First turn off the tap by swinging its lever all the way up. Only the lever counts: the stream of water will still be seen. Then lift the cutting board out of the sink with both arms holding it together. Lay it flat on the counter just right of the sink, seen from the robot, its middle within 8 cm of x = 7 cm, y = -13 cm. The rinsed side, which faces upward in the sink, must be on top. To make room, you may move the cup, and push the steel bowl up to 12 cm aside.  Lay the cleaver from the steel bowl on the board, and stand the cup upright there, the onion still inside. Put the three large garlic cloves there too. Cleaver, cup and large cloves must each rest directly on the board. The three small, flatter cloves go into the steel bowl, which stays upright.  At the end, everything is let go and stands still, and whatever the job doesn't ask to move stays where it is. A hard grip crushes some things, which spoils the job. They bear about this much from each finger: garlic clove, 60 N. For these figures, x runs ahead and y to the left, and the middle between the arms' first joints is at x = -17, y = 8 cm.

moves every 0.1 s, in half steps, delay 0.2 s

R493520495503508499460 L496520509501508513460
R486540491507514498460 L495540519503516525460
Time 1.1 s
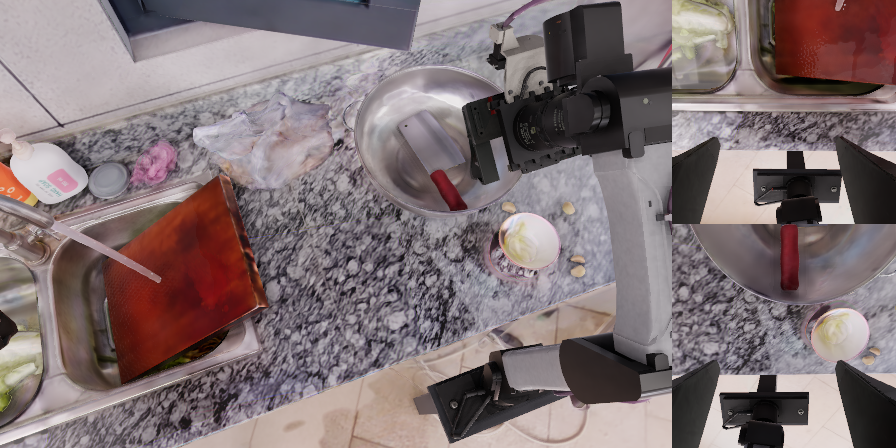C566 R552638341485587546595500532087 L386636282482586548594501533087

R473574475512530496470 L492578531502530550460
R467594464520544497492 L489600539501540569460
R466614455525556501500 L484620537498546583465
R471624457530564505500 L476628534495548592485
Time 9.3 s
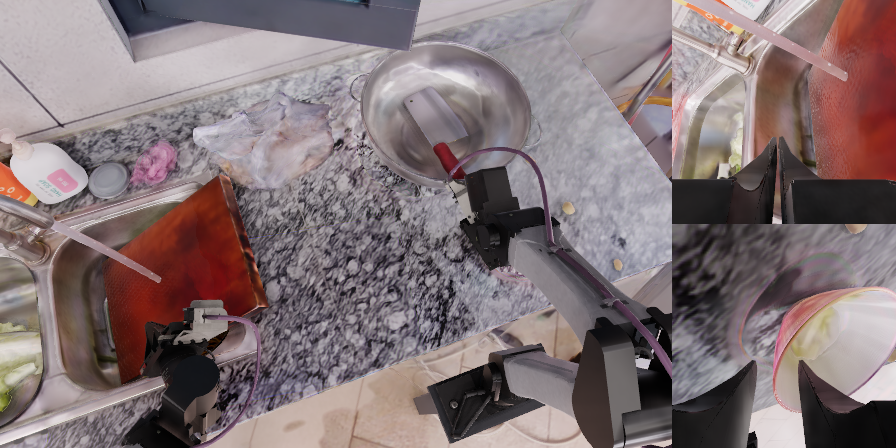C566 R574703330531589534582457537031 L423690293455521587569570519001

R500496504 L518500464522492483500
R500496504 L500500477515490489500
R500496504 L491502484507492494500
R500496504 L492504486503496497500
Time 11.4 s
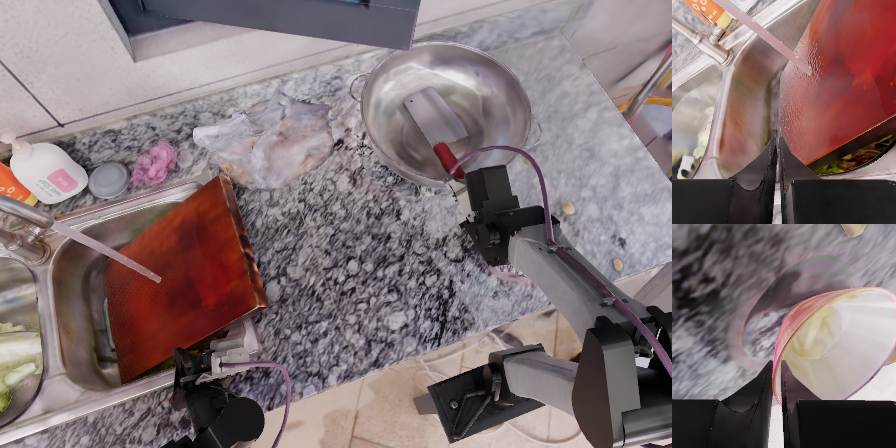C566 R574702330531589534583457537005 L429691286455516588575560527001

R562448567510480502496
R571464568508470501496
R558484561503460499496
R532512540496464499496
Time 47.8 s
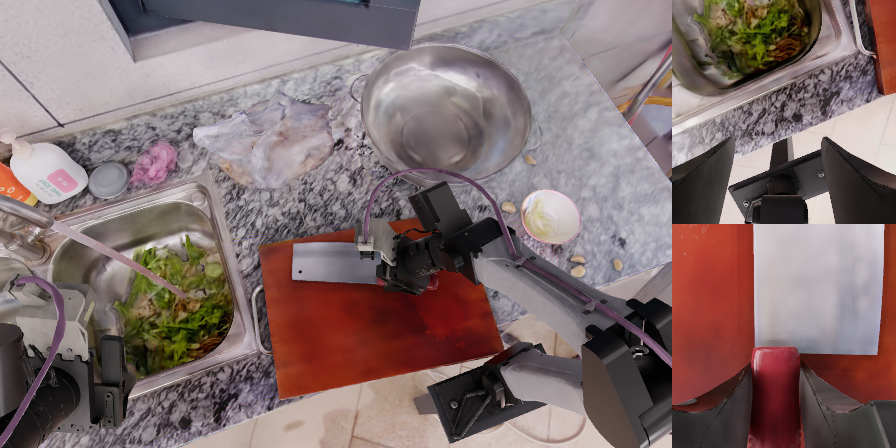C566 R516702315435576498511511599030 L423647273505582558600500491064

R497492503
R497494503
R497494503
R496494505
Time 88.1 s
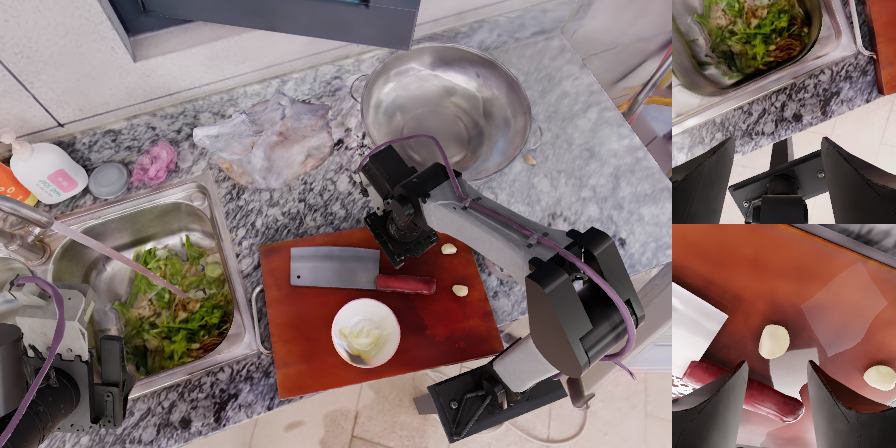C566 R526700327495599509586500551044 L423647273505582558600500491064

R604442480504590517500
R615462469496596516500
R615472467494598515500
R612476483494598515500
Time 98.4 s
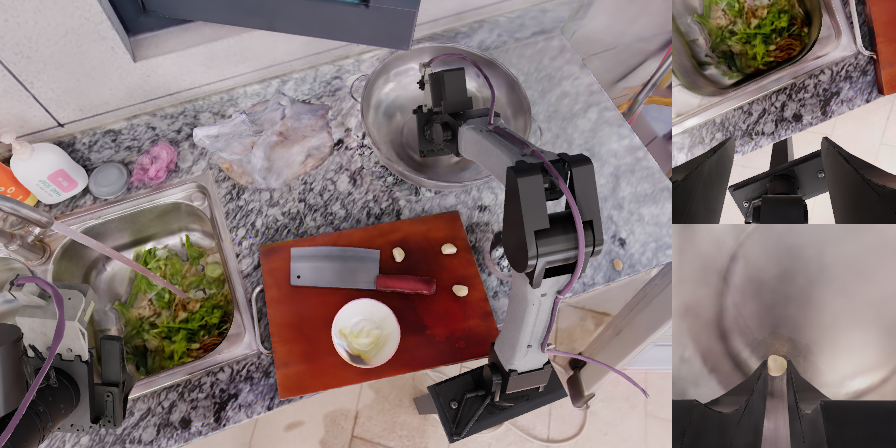C566 R543708391492583555599501513013 L423647273505582558600500491064

hold
hold
R500500500500500500532
R500498500500500500532
R502476488500500500524
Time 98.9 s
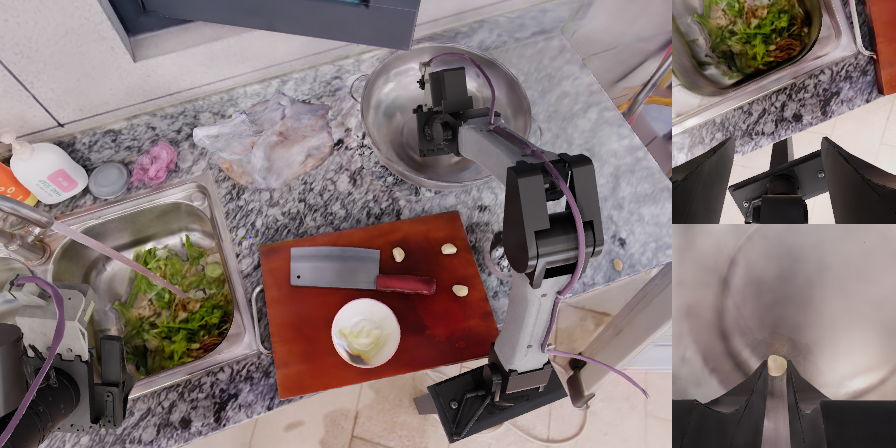C566 R543708391492583556599501513019 L423647273505582558600500491064

R502454477
R508412456
R513384439
R537376426495516502500
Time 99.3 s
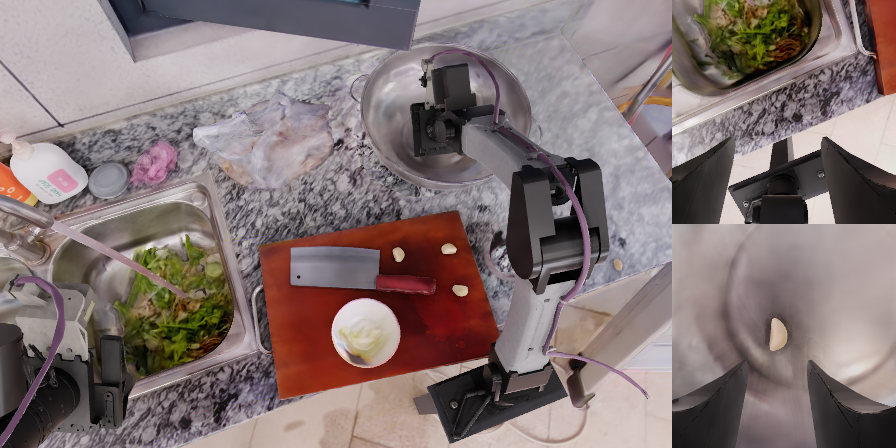C566 R543702389492583555599501513044 L423647273505582558600500491064

R556380421491534507500
R589404423487554512500
R614422421485566516500
R614454426483578517500
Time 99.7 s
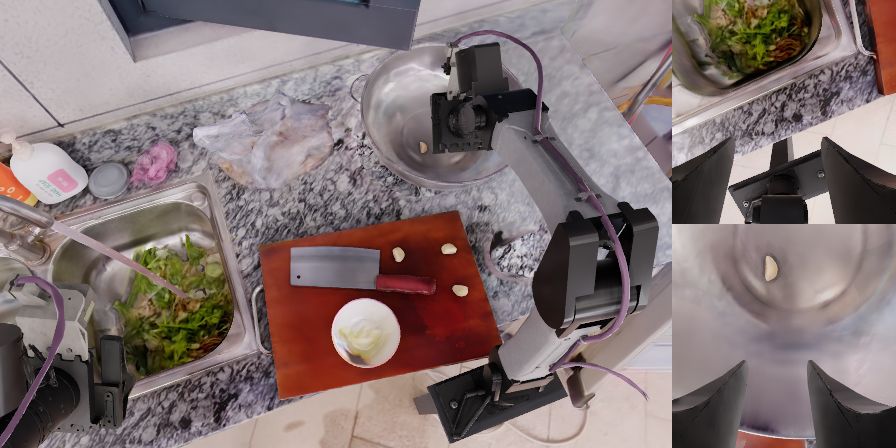C566 R551678373497586552600503501044 L423647273505582558600500491064

R603474432482584519500
R596494434482588519500
R599504431482594519500
R601510427484596520500
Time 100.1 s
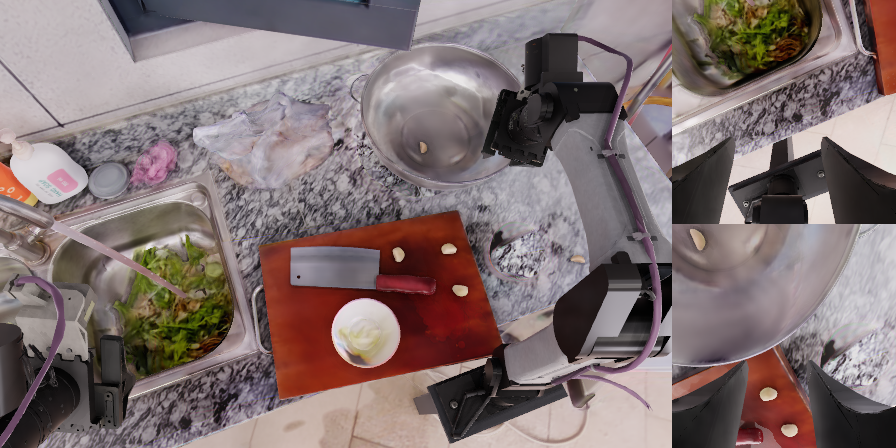C566 R568670361508590543594508466044 L423647273505582558600500491064

R601516427485596518500
R598534424483594517500
R595552421478594517500
R596590412476592519500
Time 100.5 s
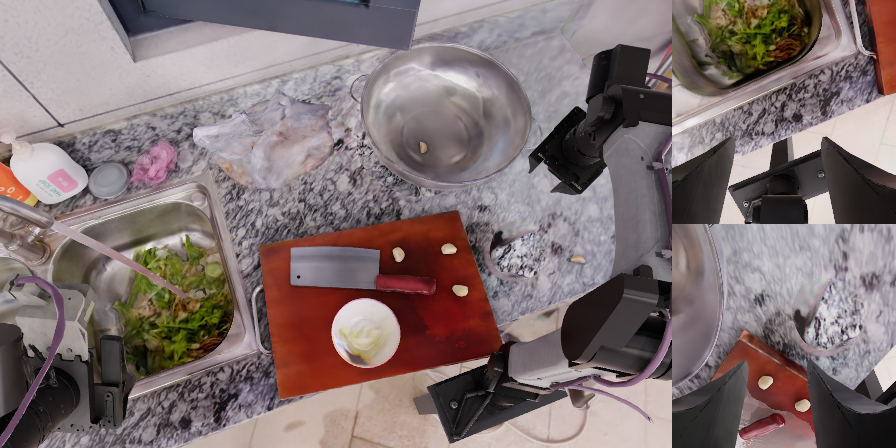C566 R588668348519594528561511421044 L423647273505582558600500491064

R598618407476592519500
R584636414476588519500
R570640424478582517500
R545648444479556516500
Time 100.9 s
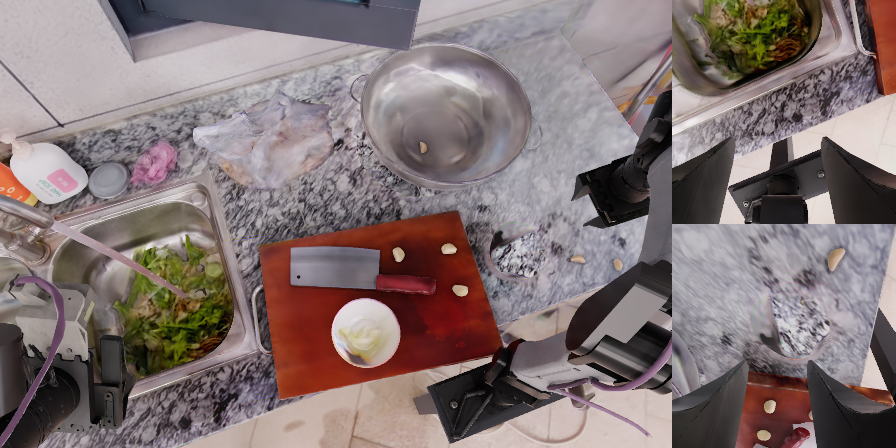C566 R605680336521597512516508402044 L423647273505582558600500491064

R528650455482532514500
R509632465482514513500
R498616465482506513500
R492598469485504511500
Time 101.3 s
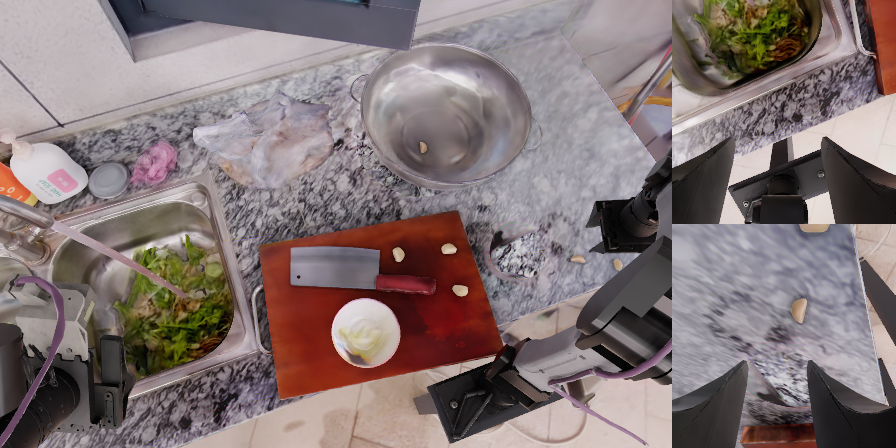C566 R614698332521598505493507400044 L423647273505582558600500491064

R489590468485502511500
R485570466485502511500
R482556468484502513500
R484544470485502511500
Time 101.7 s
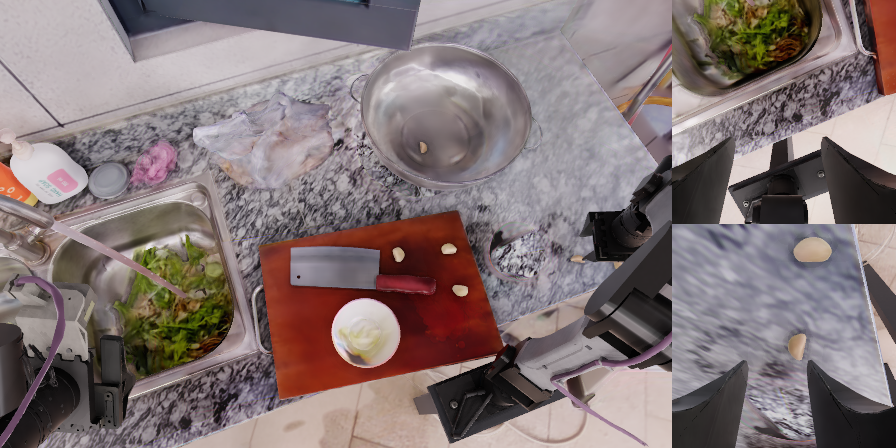C566 R616706332521598505492507401044 L423647273505582558600500491064

R483542472485500511500
R483542472486500510500
R485542473486500510500
R486534475488500508500
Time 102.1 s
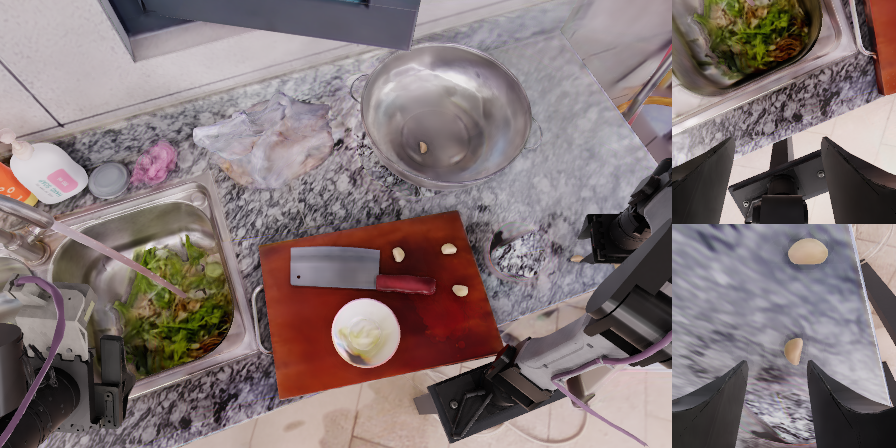C566 R615707331520598504492506401044 L423647273505582558600500491064

R493520485493500506500
R497508490
R498504495
hold
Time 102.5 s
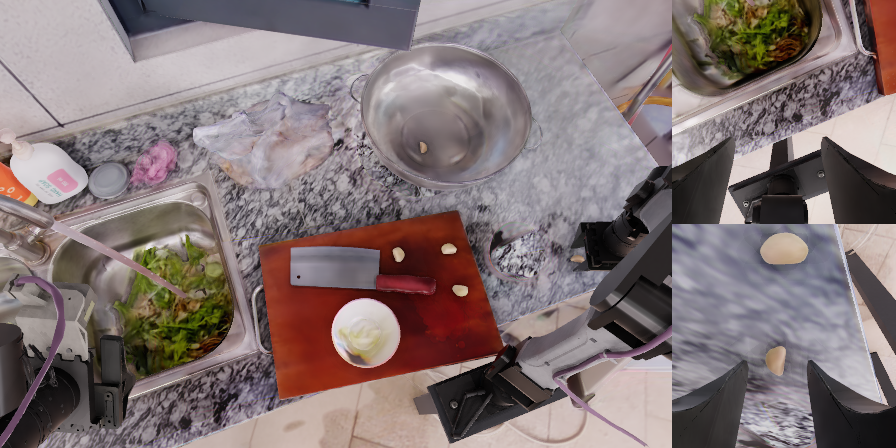C566 R614711328516599499491500400044 L423647273505582558600500491064

hold
hold
R500502500500500500460
R500502500500500500460
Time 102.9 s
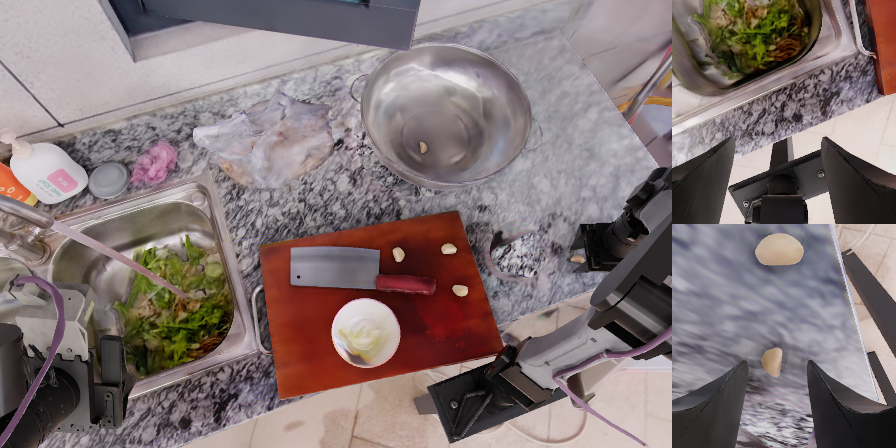C566 R613712328516599499491500400044 L423647273505582558600500491064

R500502506502502501476
R498502506502502501489
R493478506502502501489
R491454507502502501489
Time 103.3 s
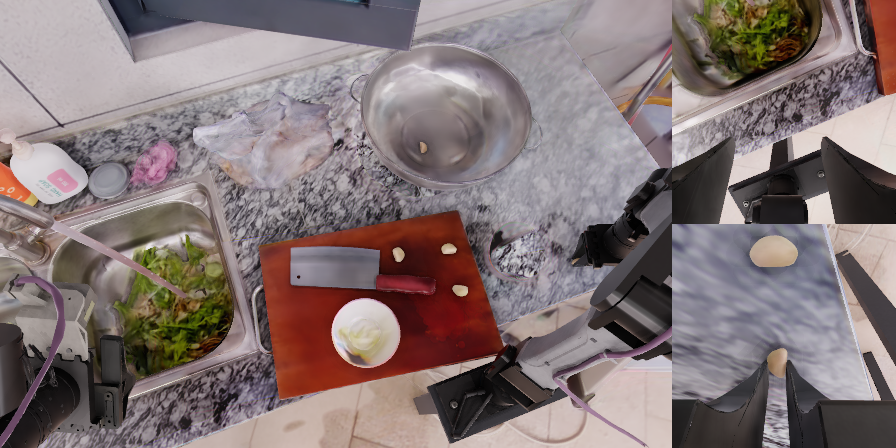C566 R614712327516599498492499400012 L423647273505582558600500491064

R481404516505496498490
R483352539512490492490
R477318571524468483490
R468312584531452482490
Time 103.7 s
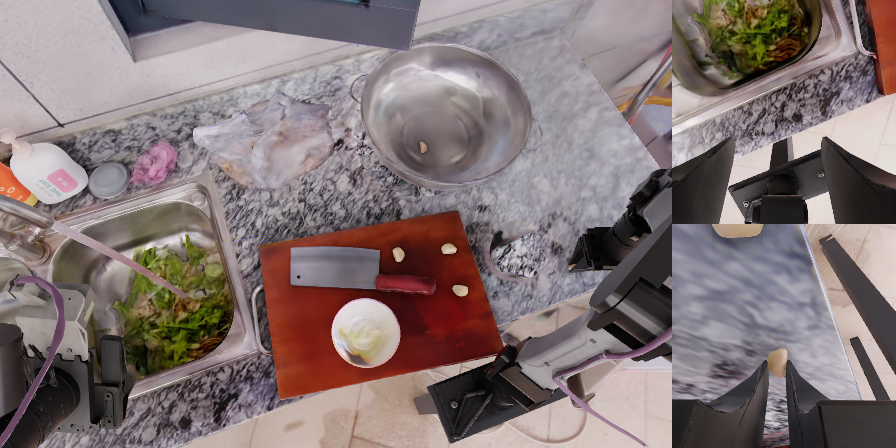C566 R609704324511599491494492401012 L423647273505582558600500491064

R449326590529438485490
R434336588526430488490
R425366591527420487490
R422394592527414485490
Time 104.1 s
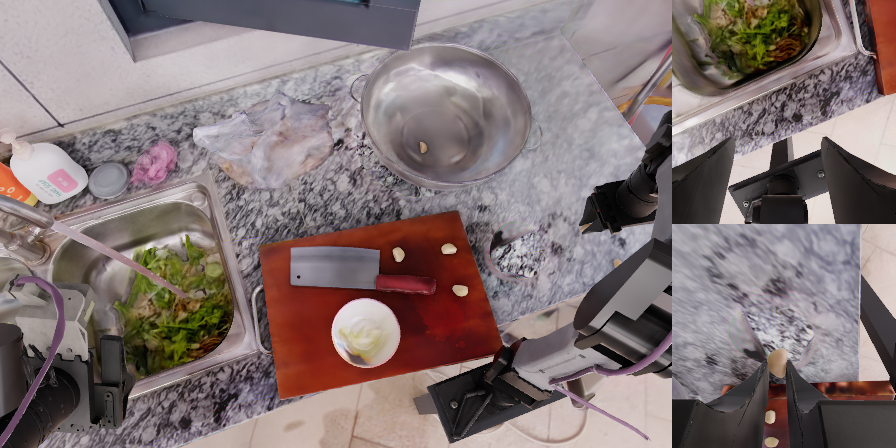C566 R604680335517598504517501401012 L423647273505582558600500491064

R416430586523410485490
R414448585521408484490
R413470587521406484490
R411482586521406484490
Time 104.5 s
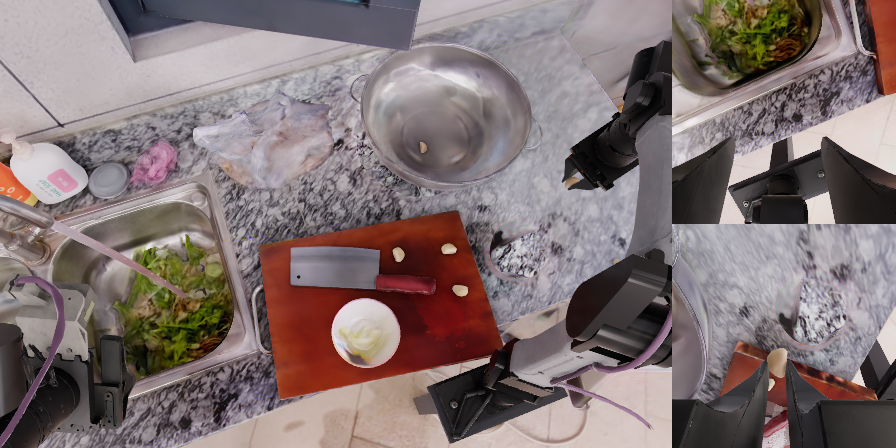C566 R591666350518595524557509419012 L423647273505582558600500491064

R412494584521406484490
R412506580521406484490
R405542579518412481490
R398578577516416480490
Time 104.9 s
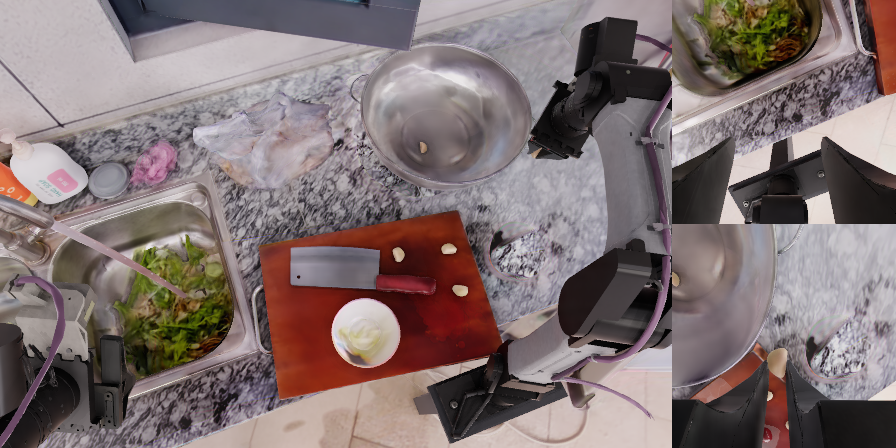C566 R577666367510589545591510460012 L423647273505582558600500491064

R406610567509424482490
R421620555507430481490
R444612547502452488490
R455600540500470494490
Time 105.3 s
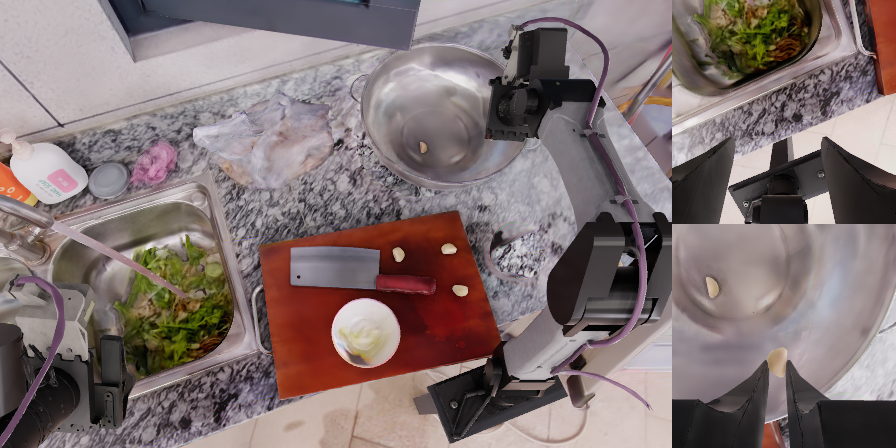C566 R565679381500583556600504494012 L423647273505582558600500491064

R465594540498484499490
R472594541497490501490
R475580533497492501490
R476566525497492501490
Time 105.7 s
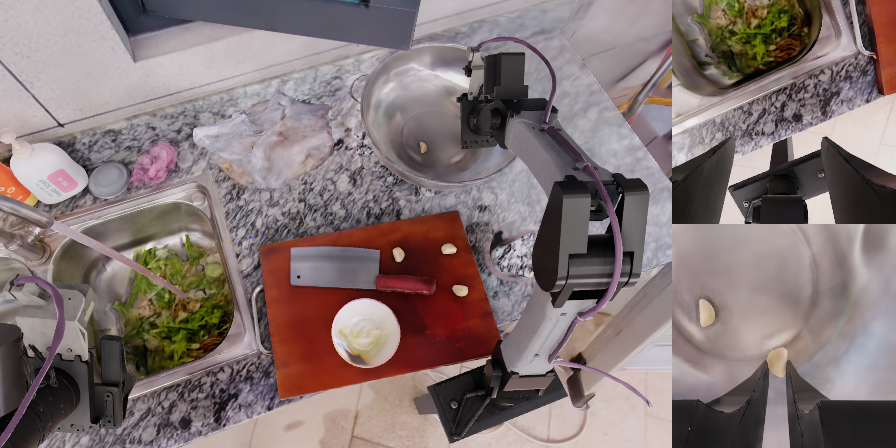C566 R560697389496582557600499508012 L423647273505582558600500491064

R477530515499492502490
R479506509501494503490
R480492507503494503490
R480488507503494503490
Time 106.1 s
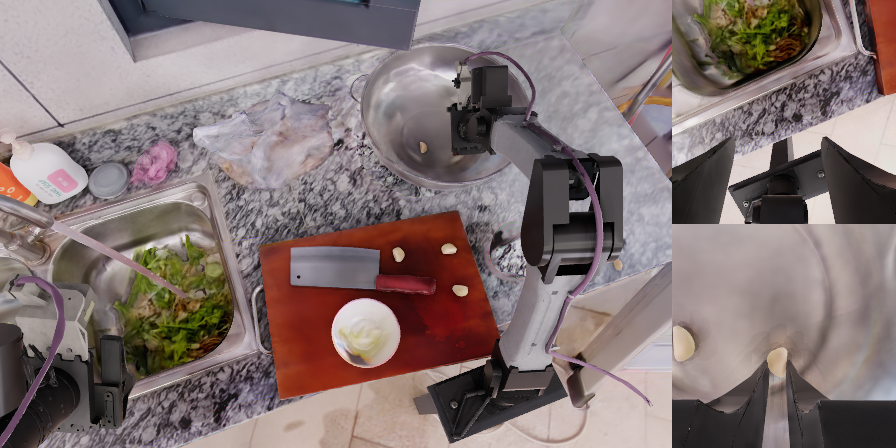C566 R560709392496584555600499509012 L423647273505582558600500491064

R480488507503494503490
R480490507503494503490
R482490508504494501490
R486490508
R493490508
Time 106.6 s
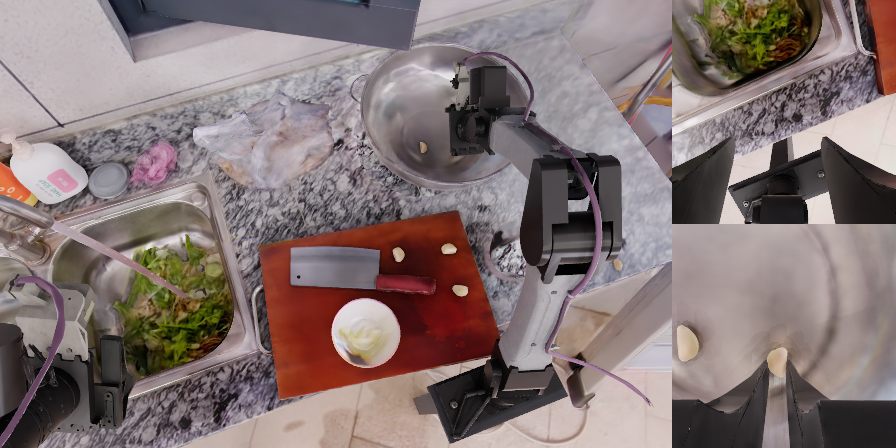C566 R559709392495584555599500510012 L423647273505582558600500491064

R497490507
R499490508
R502490507
R500492506
R501496503
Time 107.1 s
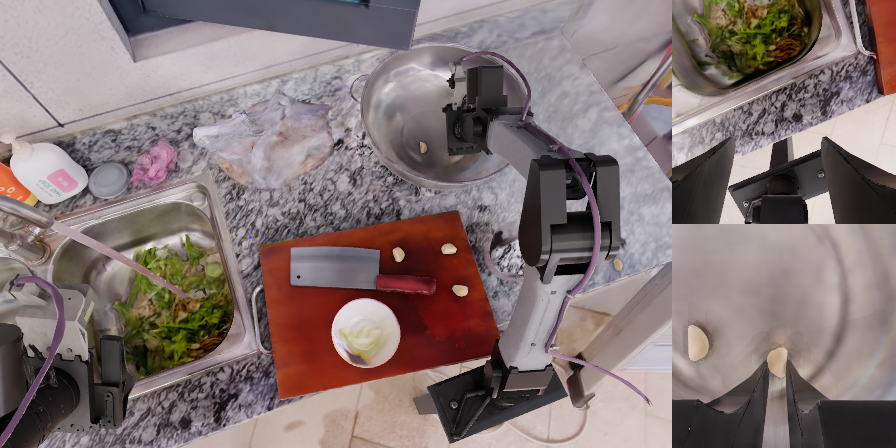C566 R557708393493583555599500512012 L423647273505582558600500491064

R501496503
hold
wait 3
R501498498500500500533
R501498498500502500533
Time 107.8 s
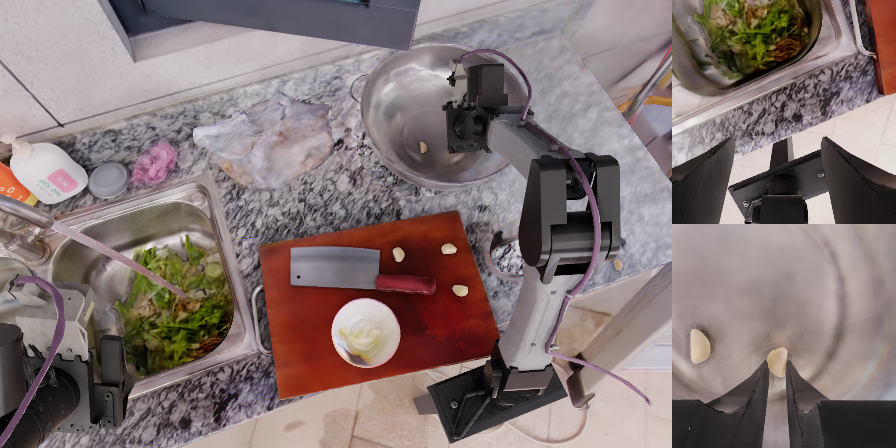C566 R557708393493583556599500512012 L423647273505582558600500491064

R502476488500502500525
R503454475
R509406454
R513360443506500500500
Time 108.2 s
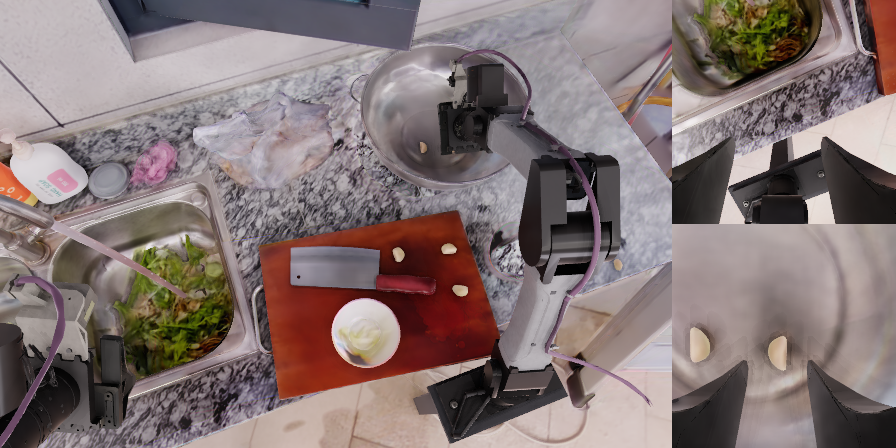C566 R557708392494584554599500512044 L423647273505582558600500491064

R534338434505500498500
R552342430502500494500
R580358432499502491500
R602370430498502489500
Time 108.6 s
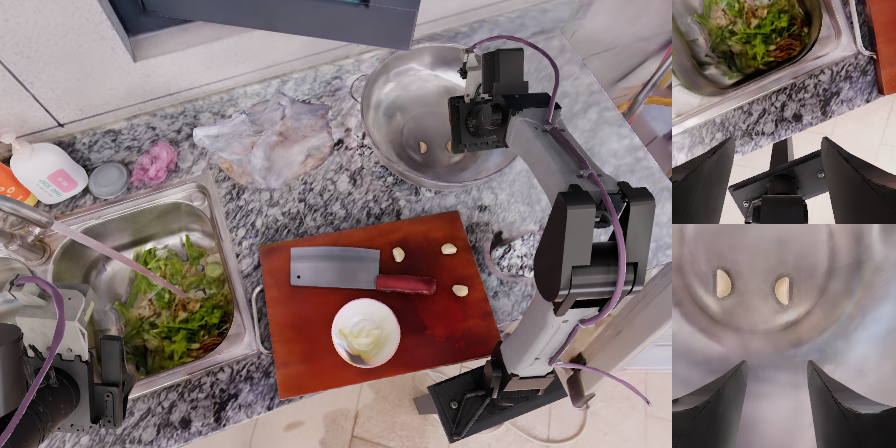C566 R560685379494586551599499513044 L423647273505582558600500491064

R618394421494502487500
R625414413492502486500
R633444403485504488500
R635464398483504489500
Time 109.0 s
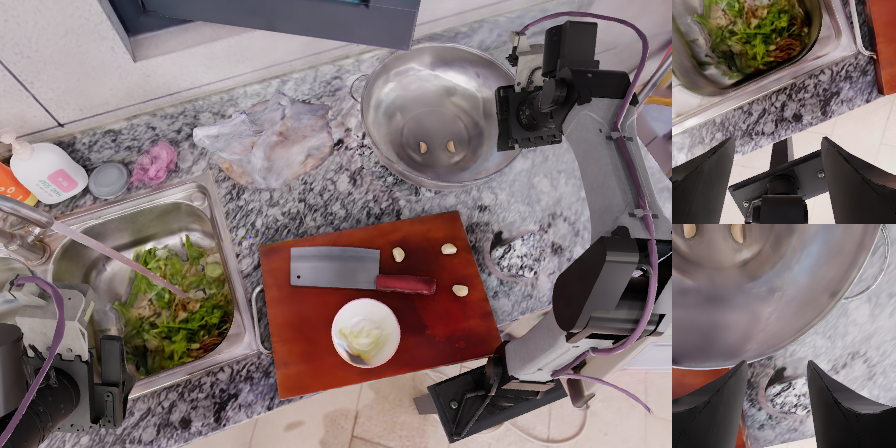C566 R575669368500589546599495510044 L423647273505582558600500491064

R636488396480506490500
R633502392480506490500
R626528394481504493500
R620552394481504495500
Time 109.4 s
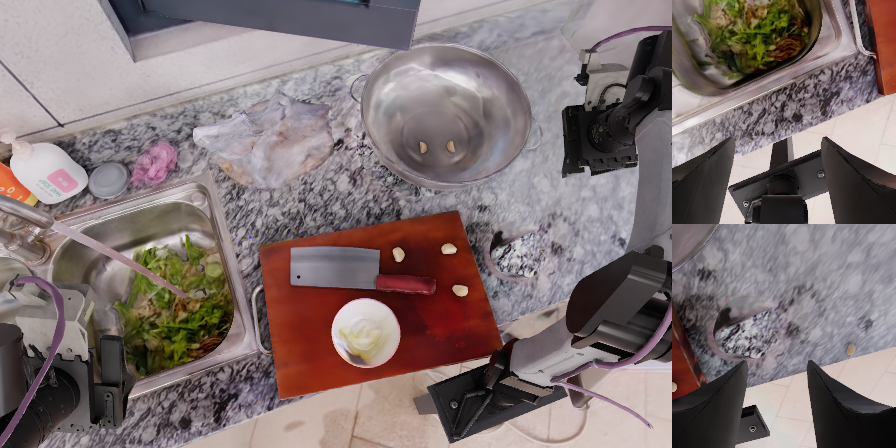C566 R601665349507594532600491503044 L423647273505582558600500491064

R603592398478502500500
R590618406479502505500
R570636418479502509500
R558646426478502513500
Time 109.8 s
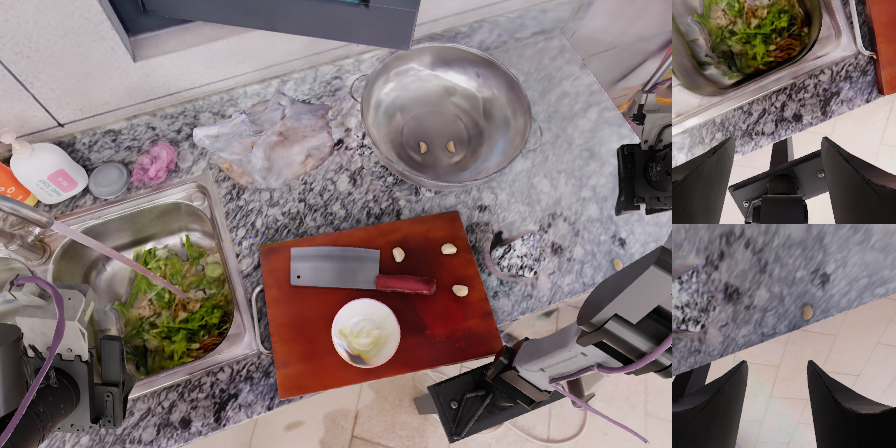C566 R619673336512596526599488498044 L423647273505582558600500491064

R534648449482500514500
R515640467487498512500
R497616480489498511500
R490598481491500512500
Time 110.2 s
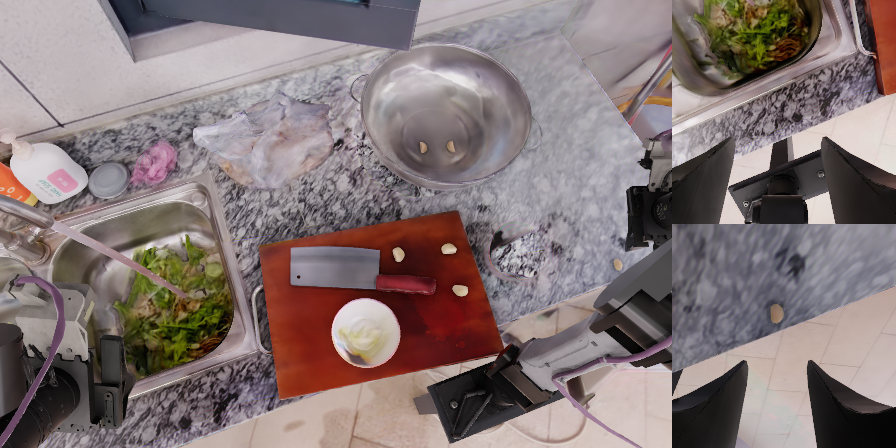C566 R631693329512597520599489496044 L423647273505582558600500491064

R487580482492502510500
R486572482492502510500
R483556478492502510500
R481542478492502510500
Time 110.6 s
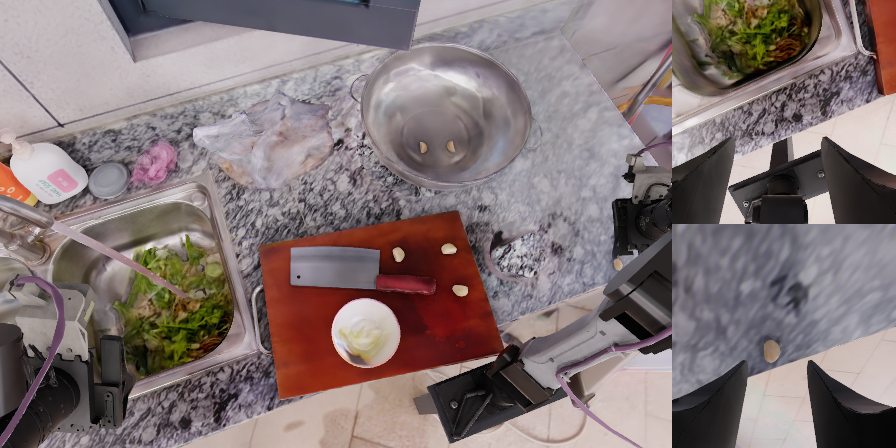C566 R633707330511597520599489498044 L423647273505582558600500491064

R483530476494502510500
R484526479495502509500
R483526478495502509500
R483526478494502510500
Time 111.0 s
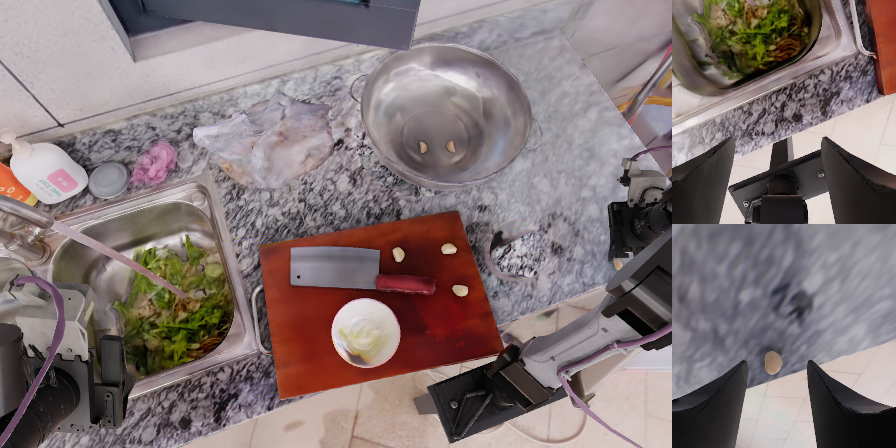C566 R633708330511598519599490498044 L423647273505582558600500491064

R486522482495502509500
R492514486496502505500
R495506492
R498502495
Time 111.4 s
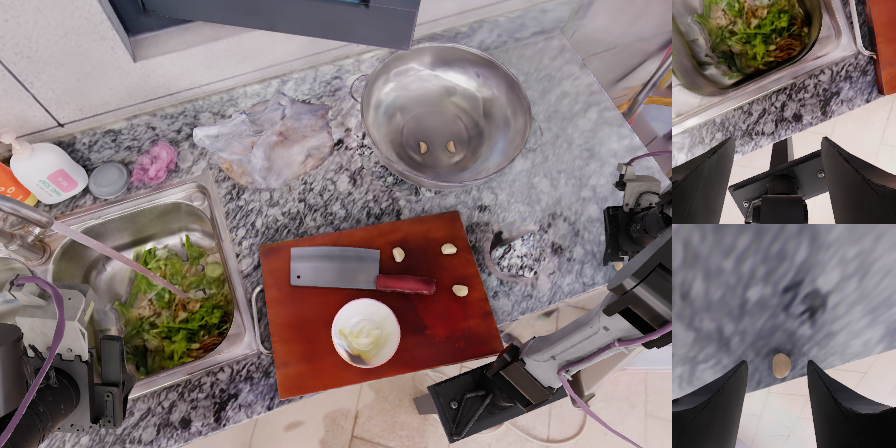C566 R631711328508598517600492498044 L423647273505582558600500491064

R498502495
R498502495499502502460
R498500495499502502460
R500498496499502502476
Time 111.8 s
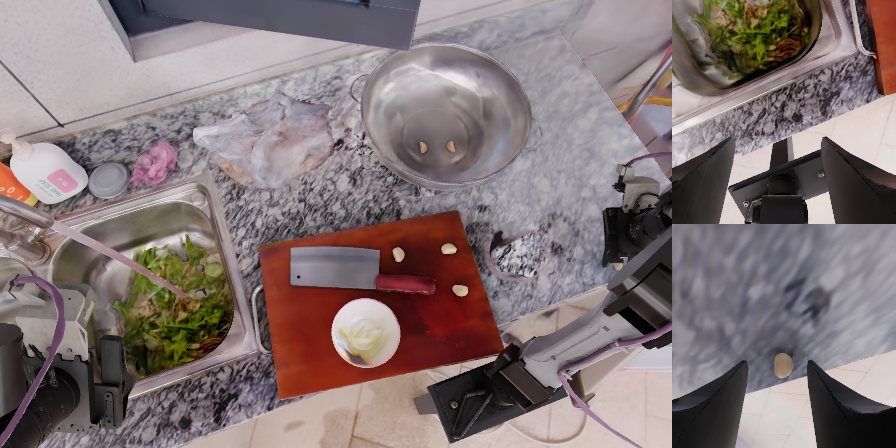C566 R631711328507598517600493498025 L423647273505582558600500491064

R499498497498500499489
R500474494498500499489
R497448490498500499489
R487398499503500497490
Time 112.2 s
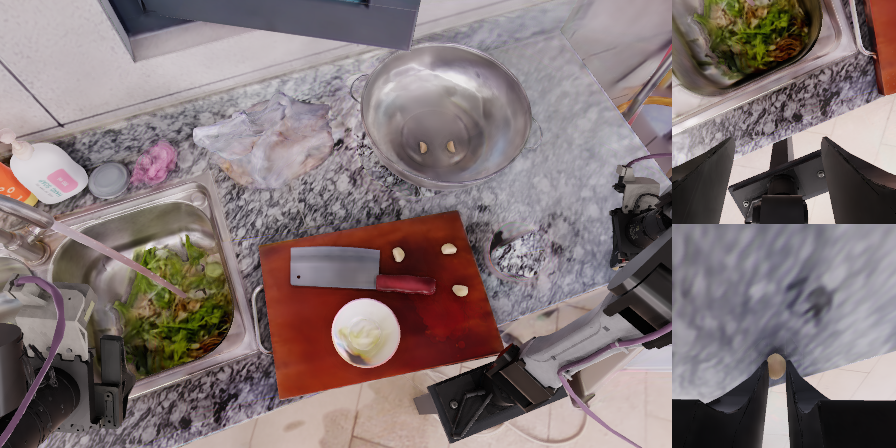C566 R630711327506599516600494497012 L423647273505582558600500491064

R487348523514496486490
R472320562526494478490
R448322585528490477490
R415348600527490480490
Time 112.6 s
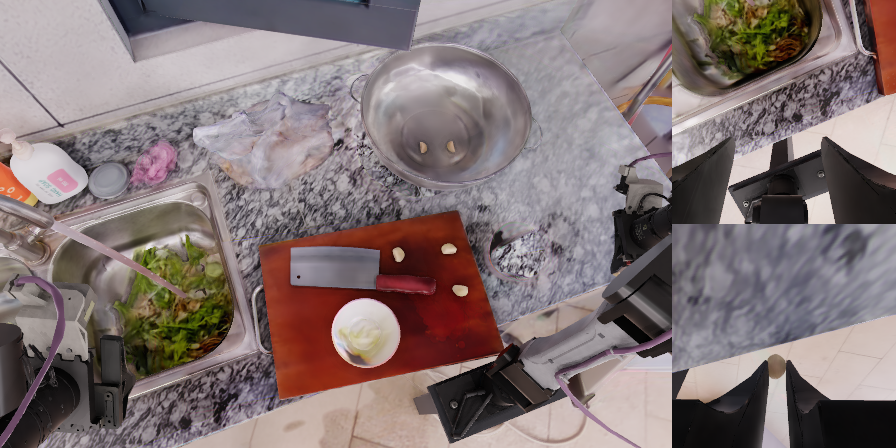C566 R624696324503599513600498498012 L423647273505582558600500491064

R399370603525494484490
R385396606530496490490
R376414607534498496490
R367436608536498501490
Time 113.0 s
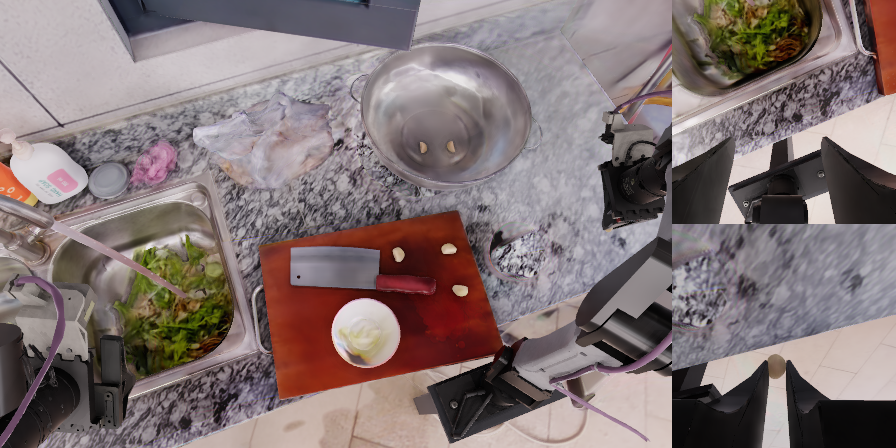C566 R610680338506597522599493508012 L423647273505582558600500491064

R363448612540498502490
R359462611539498504490
R359474607538500508490
R362500599530504511490
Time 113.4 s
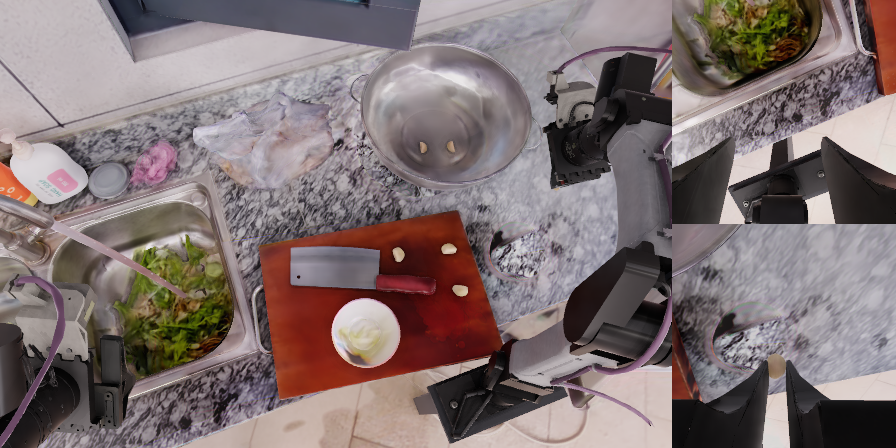C566 R584674358502592539598491516012 L423647273505582558600500491064

R364530592520508516490
R379570580511512517490
R395590573510512519490
R425594561504512512490
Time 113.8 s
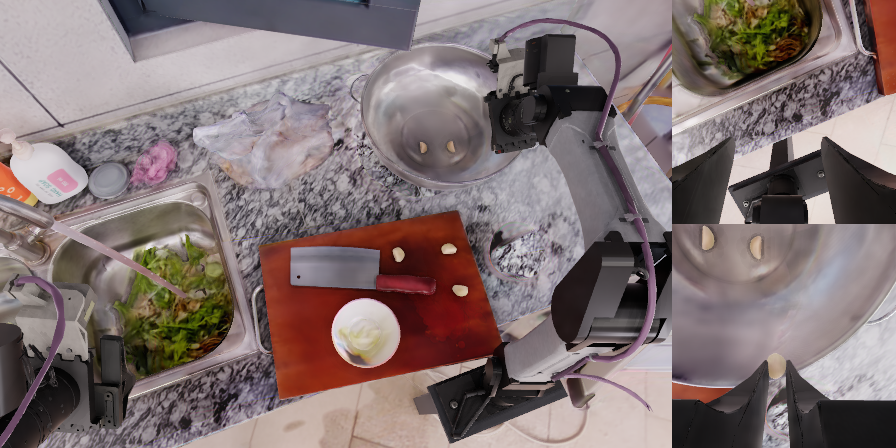C566 R562678376494584554598496518012 L423647273505582558600500491064

R446592552500510506490
R466594549499508502490
R476596546500506500490
R484582537
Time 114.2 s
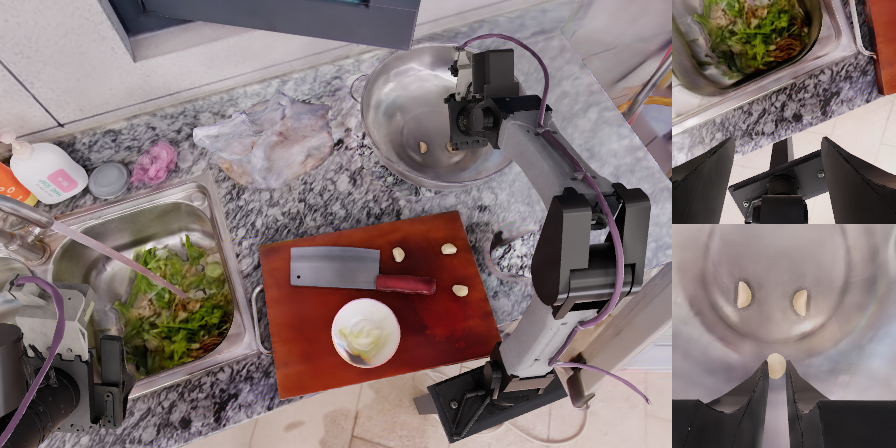C566 R552695387491583556599501514012 L423647273505582558600500491064

R485566528
R487532518
R486508514
R487494512
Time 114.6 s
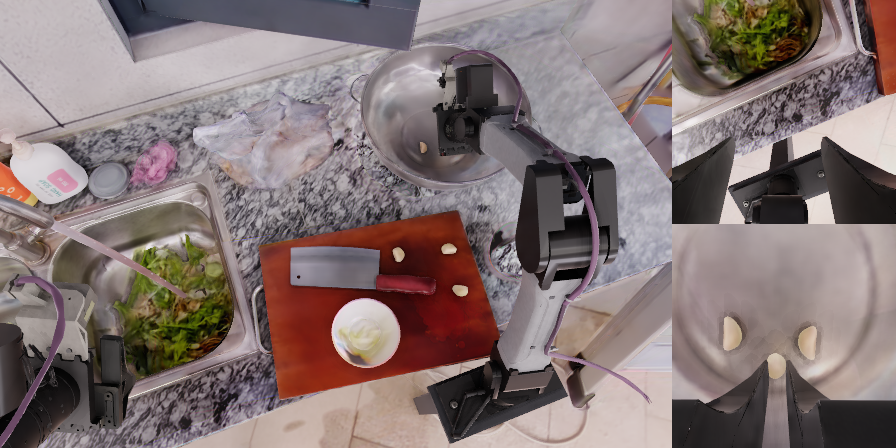C566 R552708391492584554599501513012 L423647273505582558600500491064

R487490512507502498490
R487490512507502498490
R486492508
R490494505
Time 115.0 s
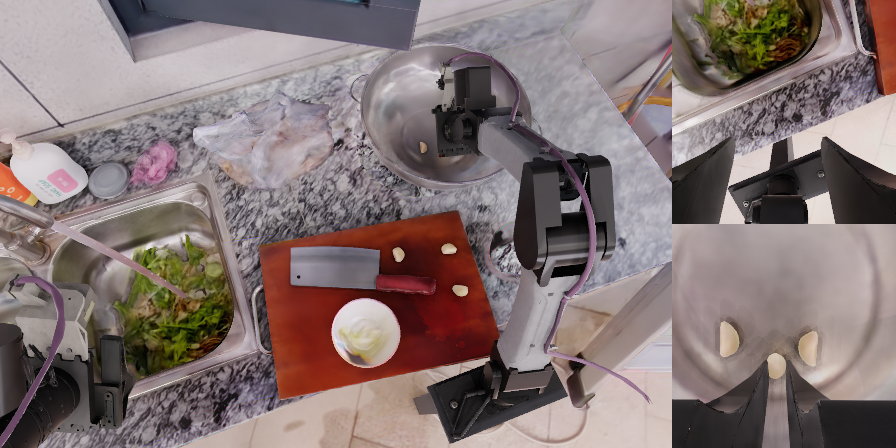C566 R552708391492584554599501513012 L423647273505582558600500491064

R494494504
R499496504
R499496502
R499496502
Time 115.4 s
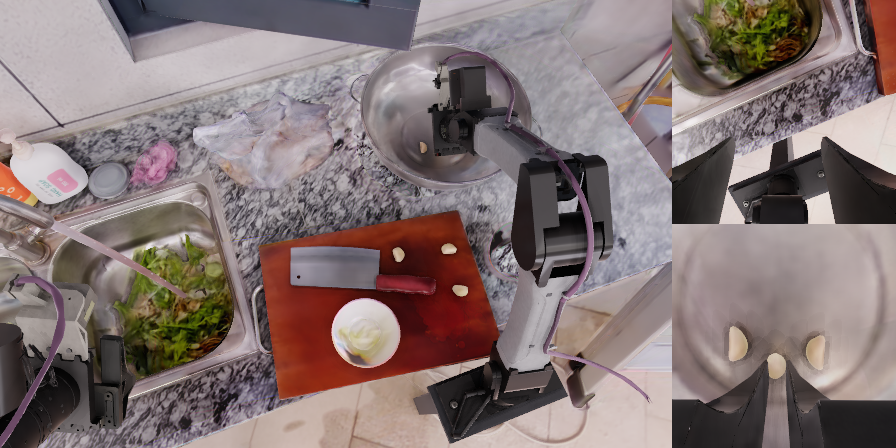C566 R550708392493583556599500512012 L423647273505582558600500491064

hold
hold
R500496500500500500534
R500496500499500502534
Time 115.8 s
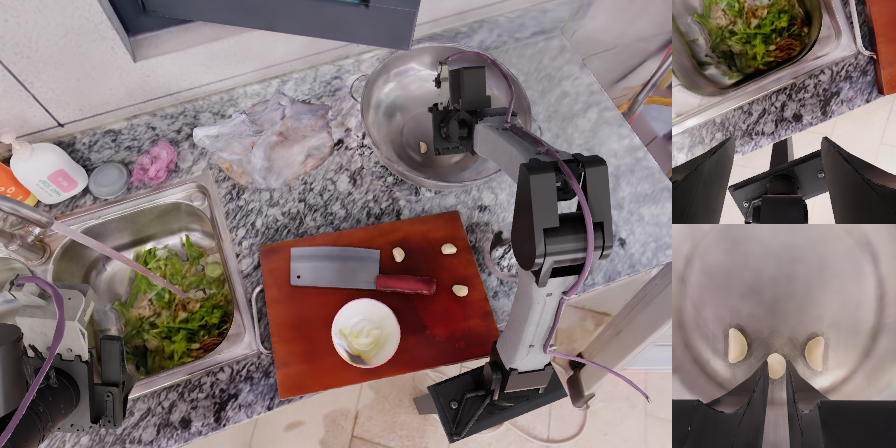C566 R550708392493583556599500512012 L423647273505582558600500491064

R500474489500500500525
R502452479
R505404459
R505356446507500503500
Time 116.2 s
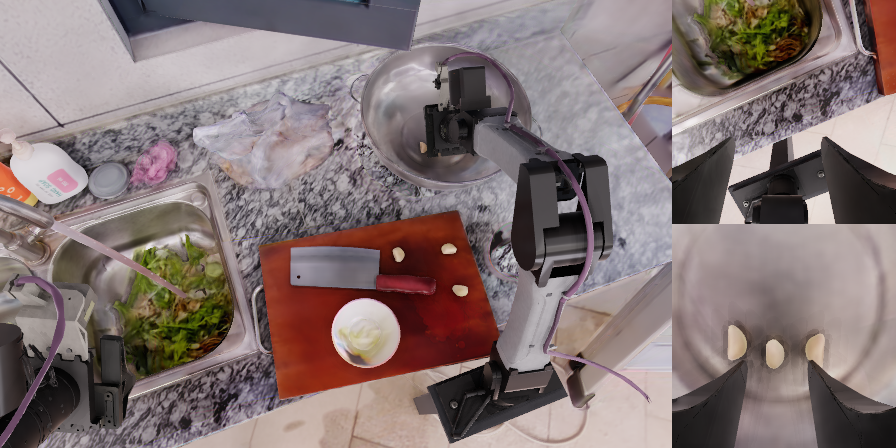C566 R550708390494585553599500512045 L423647273505582558600500491064

R510332429506500502500
R515336416502500501500
R523360402497502501500
R527372395497504501500
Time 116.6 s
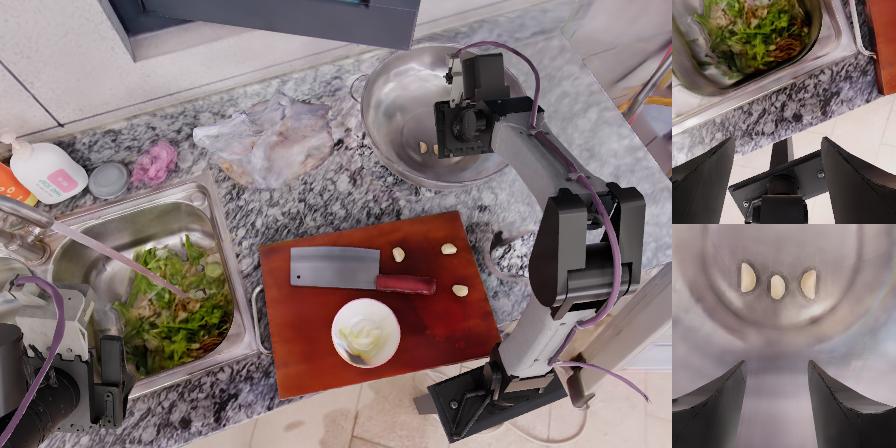C566 R552690378494587549599500512045 L423647273505582558600500491064

R534404376491506501500
R538430367485510501500
R543464354478512500500
R545492344472514500500
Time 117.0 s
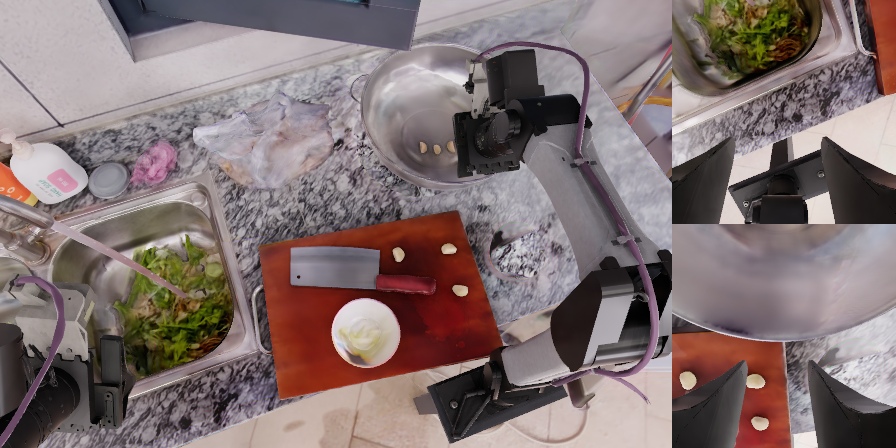C566 R556672353496592540599500511045 L423647273505582558600500491064

R542508345472516500500
R539512352474518501500
R531510385480516501500
R523510419487512501500
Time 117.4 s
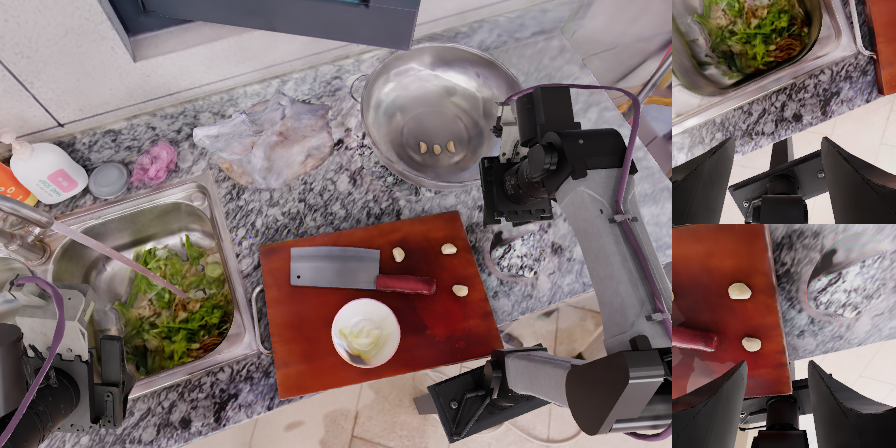C566 R562671329499597524600500504045 L423647273505582558600500491064

R514506458493508502500
R509504476495506502500
R505502487
R502502488
